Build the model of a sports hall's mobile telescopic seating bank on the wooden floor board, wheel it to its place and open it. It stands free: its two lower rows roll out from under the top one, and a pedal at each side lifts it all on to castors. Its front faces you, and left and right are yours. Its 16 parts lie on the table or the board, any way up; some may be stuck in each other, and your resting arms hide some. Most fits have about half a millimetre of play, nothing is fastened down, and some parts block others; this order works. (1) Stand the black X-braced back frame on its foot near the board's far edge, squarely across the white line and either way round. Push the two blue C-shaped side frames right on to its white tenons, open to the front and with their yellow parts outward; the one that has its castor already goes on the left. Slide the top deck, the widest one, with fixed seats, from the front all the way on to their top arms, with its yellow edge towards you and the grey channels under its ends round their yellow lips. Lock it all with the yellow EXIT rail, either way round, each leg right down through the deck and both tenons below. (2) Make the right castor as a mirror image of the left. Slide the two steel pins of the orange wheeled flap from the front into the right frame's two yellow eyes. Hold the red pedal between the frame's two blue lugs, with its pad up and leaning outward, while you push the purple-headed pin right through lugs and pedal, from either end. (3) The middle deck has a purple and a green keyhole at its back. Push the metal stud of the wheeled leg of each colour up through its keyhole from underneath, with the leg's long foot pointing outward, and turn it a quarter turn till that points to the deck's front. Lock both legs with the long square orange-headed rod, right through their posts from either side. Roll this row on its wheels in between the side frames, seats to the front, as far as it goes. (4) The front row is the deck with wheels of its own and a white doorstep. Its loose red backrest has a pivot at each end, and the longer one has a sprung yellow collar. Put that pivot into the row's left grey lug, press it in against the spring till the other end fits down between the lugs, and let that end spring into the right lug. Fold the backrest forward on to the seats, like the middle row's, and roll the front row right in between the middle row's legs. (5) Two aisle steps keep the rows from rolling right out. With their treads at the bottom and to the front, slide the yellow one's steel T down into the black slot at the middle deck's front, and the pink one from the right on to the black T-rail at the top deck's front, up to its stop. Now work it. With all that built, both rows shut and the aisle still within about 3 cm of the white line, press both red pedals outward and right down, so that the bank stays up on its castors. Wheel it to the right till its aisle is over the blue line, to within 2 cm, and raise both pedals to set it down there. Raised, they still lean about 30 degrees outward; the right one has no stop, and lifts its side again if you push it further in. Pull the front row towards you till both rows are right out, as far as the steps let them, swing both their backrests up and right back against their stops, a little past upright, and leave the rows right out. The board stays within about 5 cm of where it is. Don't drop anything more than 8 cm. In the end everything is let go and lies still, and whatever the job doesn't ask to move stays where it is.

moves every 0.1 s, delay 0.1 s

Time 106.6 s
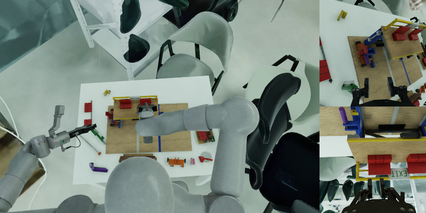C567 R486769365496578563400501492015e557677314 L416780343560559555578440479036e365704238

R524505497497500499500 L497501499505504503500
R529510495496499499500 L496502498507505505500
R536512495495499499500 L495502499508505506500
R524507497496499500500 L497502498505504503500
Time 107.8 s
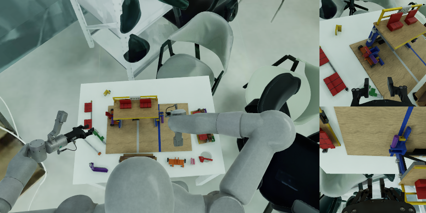C567 R520782361496587548401503487015e585681305 L412784341561554558579468448036e365705237

R523512496496500499500 L498508498504504503500
R528514495495499499500e523516487 L498510498507505505500
R536516495495500499500e527520483 L498512498508506505500
R523513495496501500500 L498509498504504503500
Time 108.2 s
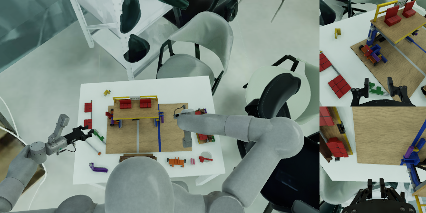C567 R530787359497590543401504485015e592684300 L411787341561553559577478440036e365706238

R523513496496500500500 L498510499504504503500
R528515495496499499500 L498512499507506504500
R536518494495500499500e520516483 L498515498508506505500
R523512496496500499500e515517487 L498510498505504503500
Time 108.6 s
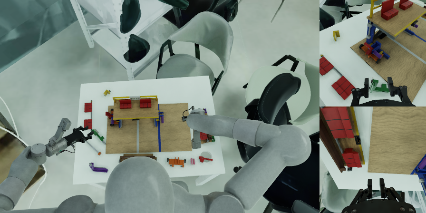C567 R539791358498592539401504484015e598687296 L410791340562552559574487434036e365708239

R524514495496501500500 L498510498505504503500
R528515494496499499500 L497512499507505505500
R534517494495500499500 L497515498507505505500
R523512496496500499500 L498510499504504503500
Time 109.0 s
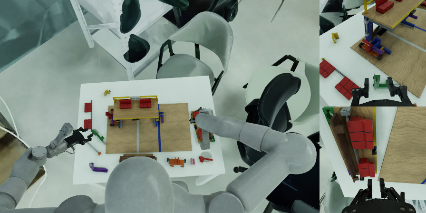C567 R551797356498595533402504482015e604692291 L408795339563550559569499427036e366710241

R520510497497500499500e508511491 L500505499
R518509497e508512490
R518511495497501500500
R514509496497500500500
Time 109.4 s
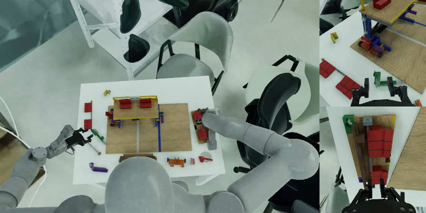C567 R557800355499595530402505482015e606694288 L408797339563551559568501426036e366711242

R511506498
R510505498498500499500
R509505498
R508505498e503506497
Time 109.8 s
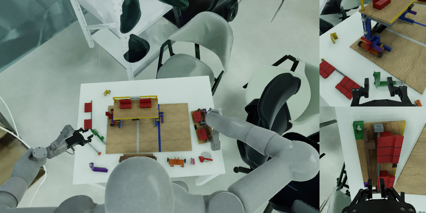C567 R561802355500596528402505482015e607695287 L408797339563550559568501426036e366711242

R507505497498500500500e503506496
R507505497
R505503499
R503501500
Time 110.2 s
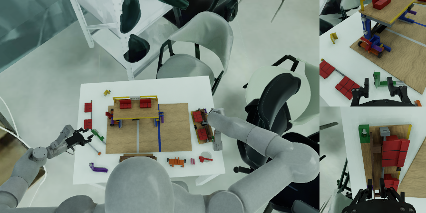C567 R564804354500597526402504482015e608697286 L408797339563550559568501426036e366711242

hold
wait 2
R501509502 L500515501
R500515505501499499500 L499527501
R499514503 L499526499
